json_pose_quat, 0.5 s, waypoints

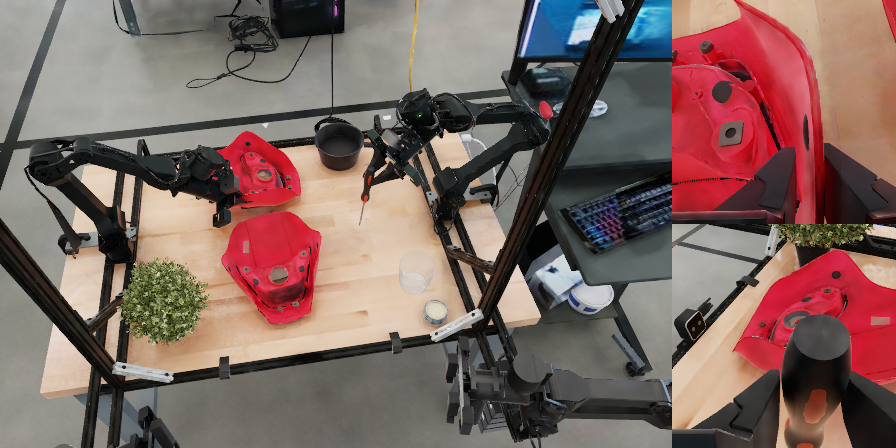R -72 -208 280, -37 82 -44, 92 40 -2, 23. L 65 110 105, 17 -69 -70, -95 7 -30, 7. Camera -888 5 1172, 61 -10 -79, -16 -99 0
{"right": {"position": [-0.072, -0.208, 0.280], "rotation": [0.448, -0.467, -0.707, -0.284], "gripper": 0.023}, "left": {"position": [0.065, 0.110, 0.105], "rotation": [0.164, 0.587, -0.713, 0.348], "gripper": 0.007}}

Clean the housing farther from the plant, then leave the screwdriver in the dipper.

{"right": {"position": [-0.108, -0.242, 0.280], "rotation": [0.450, -0.414, -0.753, -0.244], "gripper": 0.000}, "left": {"position": [0.064, 0.110, 0.105], "rotation": [0.166, 0.585, -0.713, 0.349], "gripper": 0.000}}
